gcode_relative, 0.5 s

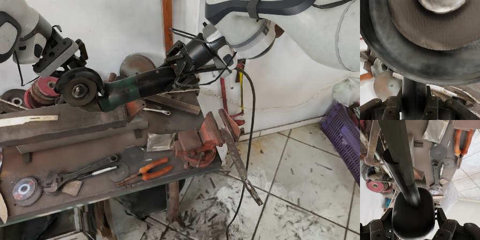R 587 -16 309, 2 75 -66, -99 -9 -13, 70. L 689 227 290, 13 -33 -93, -39 85 -36, 34. Camera -5 65 926, 58 -13 -81, -21 -98 0

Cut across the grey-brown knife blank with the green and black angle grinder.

T1 G91 G1 X3.5 Y50.8 Z-23.6 A-0.3 B6.1 C-2.9 S31.2
T2 G91 G1 X16.9 Y45.7 Z-35.3 A0.2 B6.0 C-2.7 S0.4
